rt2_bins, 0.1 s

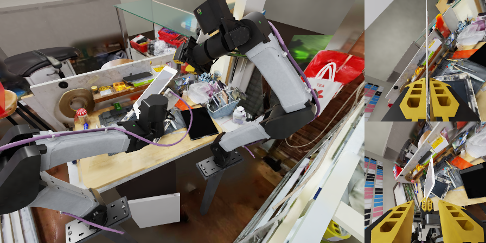R 203 -168 404, 74 28 -61, -26 -72 -64, 40. L 232 -64 269, 93 -33 -14, -32 -60 -73, 3. Camera -266 75 682, 61 -32 -73, -45 -89 1

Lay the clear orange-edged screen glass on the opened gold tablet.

0 127 133 125 127 130 130 145 131 137 119 135 124 115 255
